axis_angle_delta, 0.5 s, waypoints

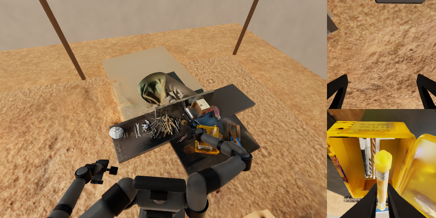R 425 -302 79, 1 -35 -94, 100 -4 3, 14. L 125 370 140, 1 0 -100, -100 0 -1, 89. Camera -117 -14 1102, 64 3 -77, 6 -100 1

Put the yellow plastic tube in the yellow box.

right position: -0.4 -1.2 -3.0; rotation: -0.05 -0.01 -1.00 1.7; gripper: 0.0
left position: 0.0 0.0 0.0
